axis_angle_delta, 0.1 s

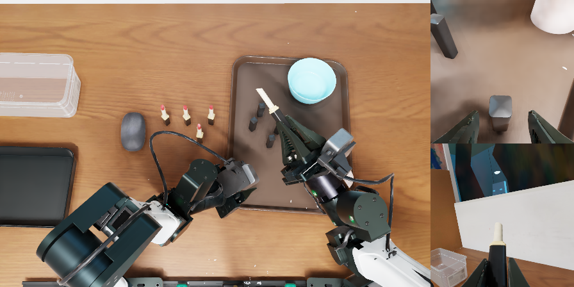R 281 -79 287, 76 57 30, 63 -75 -17, 14. L 239 -33 45, 35 -78 -52, -90 -43 3, 36. Camera 26 42 908, 34 0 -94, 0 -100 0

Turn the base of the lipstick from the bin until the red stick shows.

right position: 0.0 0.0 -0.1; rotation: -0.75 -0.57 -0.32 28.1; gripper: 0.0
left position: 0.3 0.6 5.3; rotation: -0.94 0.09 0.34 3.6; gripper: 3.6
